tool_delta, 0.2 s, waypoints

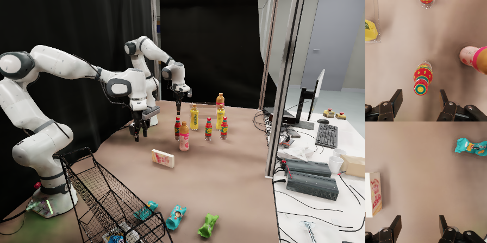R -217 534 1049, -1 100 0, -51 -1 -86, 60. L -29 579 1546, 0 100 2, 0 2 -100, 60. Camera 805, 0 39 92, 100 0 0

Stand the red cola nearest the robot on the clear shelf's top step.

R500500500500500500499 L497497501498501501501
